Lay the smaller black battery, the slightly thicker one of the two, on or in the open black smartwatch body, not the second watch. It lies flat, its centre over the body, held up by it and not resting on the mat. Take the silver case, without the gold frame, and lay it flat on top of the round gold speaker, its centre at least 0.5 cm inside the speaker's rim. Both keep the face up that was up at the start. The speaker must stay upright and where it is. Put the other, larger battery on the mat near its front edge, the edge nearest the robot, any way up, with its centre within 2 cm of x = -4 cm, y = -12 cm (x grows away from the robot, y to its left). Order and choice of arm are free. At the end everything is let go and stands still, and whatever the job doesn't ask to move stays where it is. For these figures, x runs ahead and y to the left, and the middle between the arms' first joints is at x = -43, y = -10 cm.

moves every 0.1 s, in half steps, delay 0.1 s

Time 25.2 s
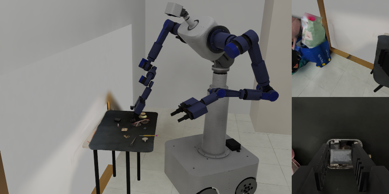C520 R474717732453589499499500600022e511645820 L537654596412536468467503594082e683639649

R500506500
R500506500
R500506500
R500504500
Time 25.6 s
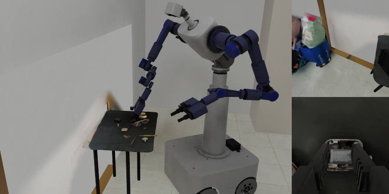C520 R474718733454589499499500600022e511645820 L537654596412536468467503594082e683639649

R500504500
R500506500
R500506500
R500500500
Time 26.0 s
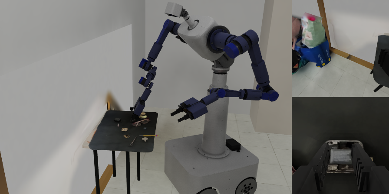C520 R473718732453588499499500600022e511645820 L537654596412536468467503594082e683639649

R500500500
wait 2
R500498500500500500508
R500496500
R500498500500500500514
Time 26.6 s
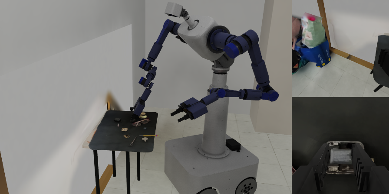C520 R473718732453588499499500600025e511645820 L537654596412536468467503594082e683639649

R500500500500500500511
hold
hold
hold
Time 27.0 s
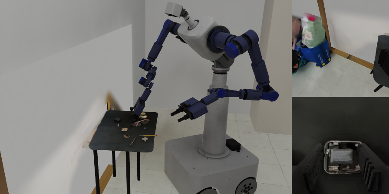C520 R473718732453588499499500600033e511645820 L537654596412536468467503594082e683639649

hold
R500478500
R500456500
R491440518
R485432537
R475430557
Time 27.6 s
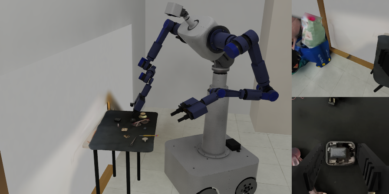C520 R472705737454589499498500600033e507642826 L537654596412536468467503594082e683639649

R471430568
R480460544
R493490512
hold
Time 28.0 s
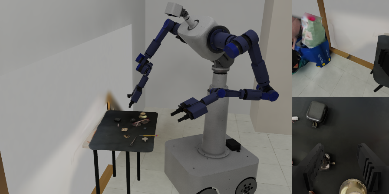C520 R468698745453588500499500600033e503640832 L537654596412536468467503594082e683639648

hold
L500502500503504486460
L500502500506508472460
L498496499504506482460
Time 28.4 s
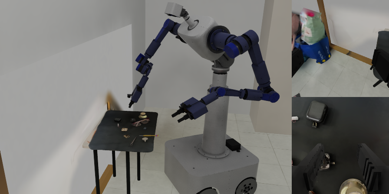C520 R468698745453588500499500600033e503640832 L537655596416546472470504595053e682640644

L498496499499500496475
L500500500500500500488
L500500500500500500495
hold
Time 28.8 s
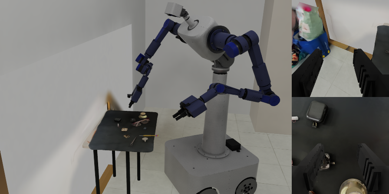C520 R468698745453588500499500600033e503640832 L537654596416547472471505596029e680642637

hold
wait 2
L491510512504502499500e494504500
L468542548515506495500e472518496
L436580596527510489500e438538490
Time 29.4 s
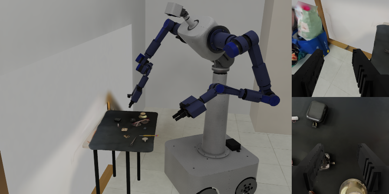C520 R468698745453588500499500600033e503640832 L534659600417550476473501596028e675645636

L410604642536516483500e407550486
L399616680538522478500e381554482
L401618704534526470500e356552480
L413616711527530461500e336544477
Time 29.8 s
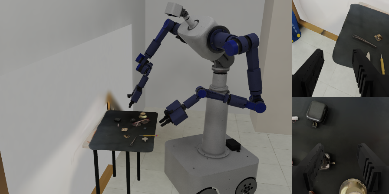C520 R468698745453588500499500600033e503640832 L513688643430571508487476596028e649654633

L432608699516530457500e324530475
L455598665502526454500e324512475
L473588616488522455500e330496477
L481574563478516460500e344482480
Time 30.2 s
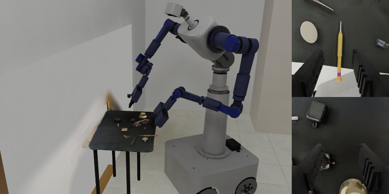C520 R468698745453588500499500600033e503640832 L506707674457588519495477597028e620657629

L487558519472510465500e361472484
L487540489470504472500e385468488
L485522476475500480500e416472491
L490510480484500490500e451482495
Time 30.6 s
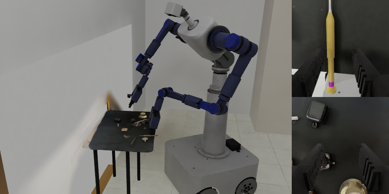C520 R468698745453588500499500600033e503640832 L505718674478598502496497600028e596653626

L495502490494500498500e482492496
hold
hold
hold
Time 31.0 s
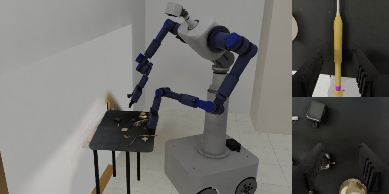C520 R468698745453588500499500600033e503640832 L504718674479598500496499600028e592651625

hold
L500502500500500500493
L500506500498500499493
L500506500
L500506500
L500508500
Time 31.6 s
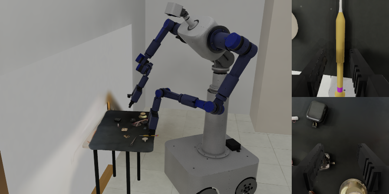C520 R468698745453588500499500600033e503640832 L504719673480598499496500600022e592651625

L500508500
L500508500
L500510500
L500506500
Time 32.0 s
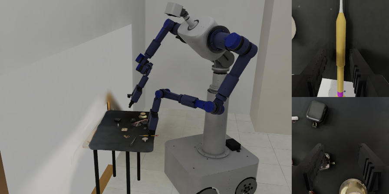C520 R468698745453588500499500600033e503640832 L504721673479598499496500600022e592651625

L500504500
L500506500
L500506500
L500506500
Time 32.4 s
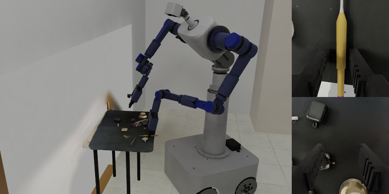C520 R468698745453588500499500600033e503640832 L504721673479598499496500600022e592651626

L500506500
L500506500
L500506500
L500500500
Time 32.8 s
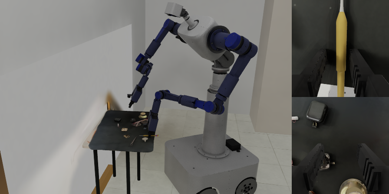C520 R468698745453588500499500600033e503640832 L504722673479598499496500600021e592651626

L500500500
L500500500
hold
L501498498500500500491
